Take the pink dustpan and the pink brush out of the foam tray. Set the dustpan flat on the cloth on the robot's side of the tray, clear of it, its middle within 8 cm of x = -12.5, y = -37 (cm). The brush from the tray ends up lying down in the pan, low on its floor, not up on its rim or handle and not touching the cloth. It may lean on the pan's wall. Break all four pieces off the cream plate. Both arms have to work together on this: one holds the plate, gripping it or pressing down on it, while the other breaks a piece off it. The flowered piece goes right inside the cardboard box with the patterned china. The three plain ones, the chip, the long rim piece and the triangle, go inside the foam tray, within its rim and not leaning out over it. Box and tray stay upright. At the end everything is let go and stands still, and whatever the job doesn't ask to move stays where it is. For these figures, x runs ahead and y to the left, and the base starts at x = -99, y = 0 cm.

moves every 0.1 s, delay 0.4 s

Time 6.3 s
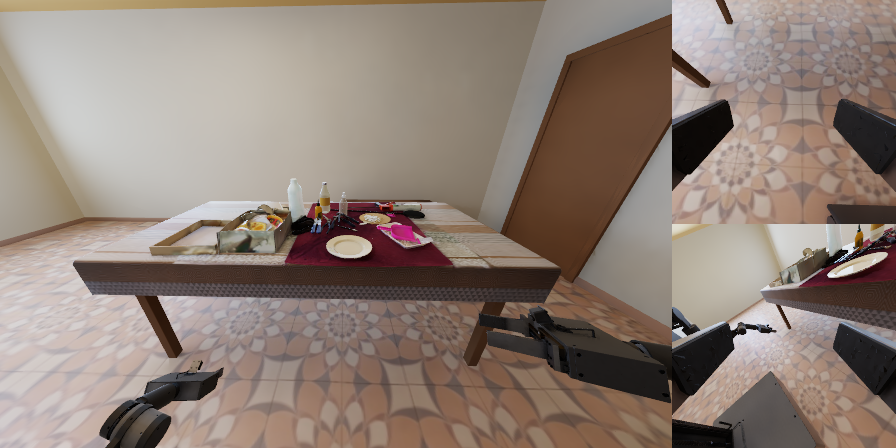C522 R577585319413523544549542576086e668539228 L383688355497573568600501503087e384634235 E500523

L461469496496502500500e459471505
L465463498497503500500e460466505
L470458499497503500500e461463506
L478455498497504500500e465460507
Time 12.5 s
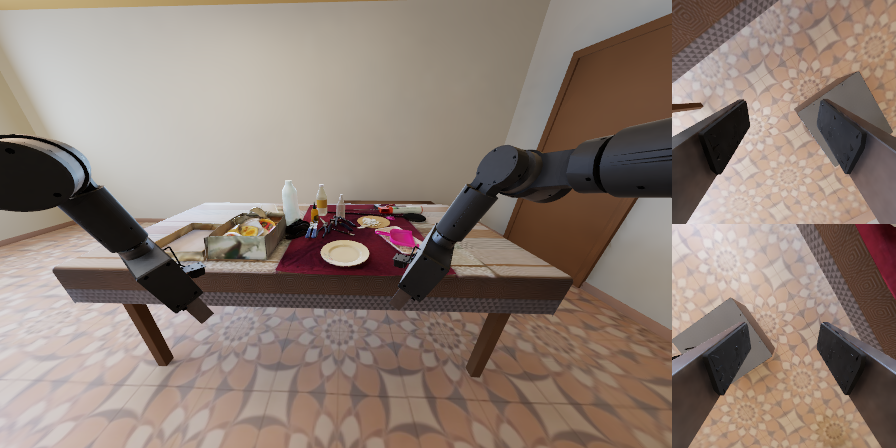C523 R538582334472594519556500583057e582494257 L430581324515597521582500443057e374503258 E500523

B517491502
B517490502
B517490502
B517490501
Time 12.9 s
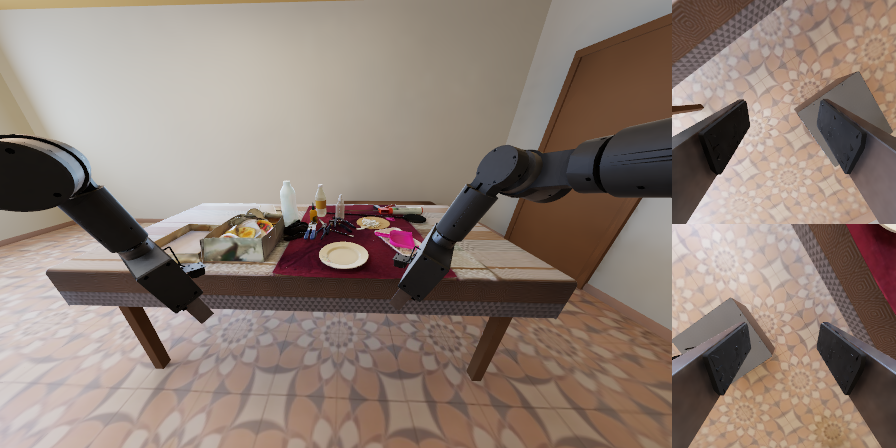C523 R538577336472594519556500583057e582490259 L430577325515597522582500443057e374499259 E500523

B517491501
B517491501
B517491501
B517491502
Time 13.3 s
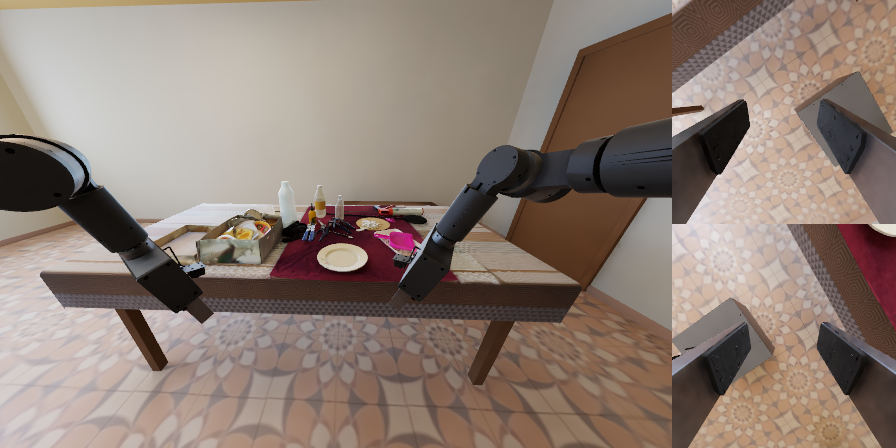C523 R536580334472594519556500583057e580493257 L428580324515597521582500443057e371502258 E500523

B517491502
B517491502
B517491501
B517491501
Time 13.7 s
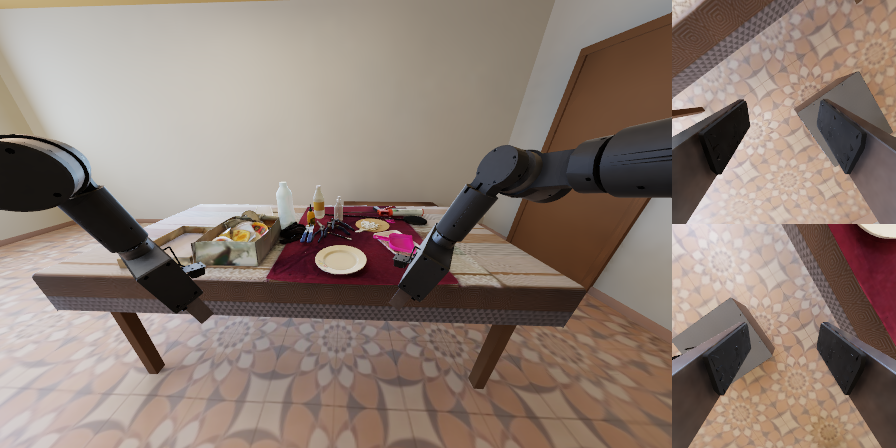C523 R536580333472594519557500582057e579492256 L427579324515597521581500442057e370501259 E500523

B517490501
B517490501
B517490502
B517491502
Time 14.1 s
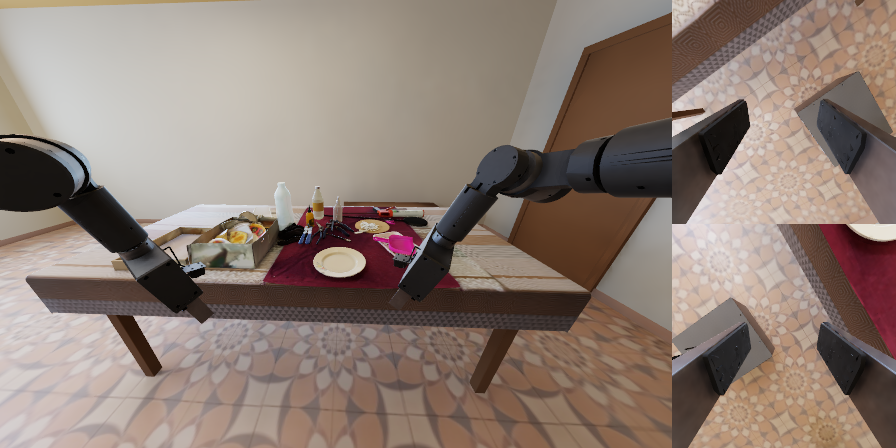C523 R534583339472594519556500583057e578495261 L426583329515597521582500443057e369504263 E500523

B517491502
B517491501
B517491501
B517491502
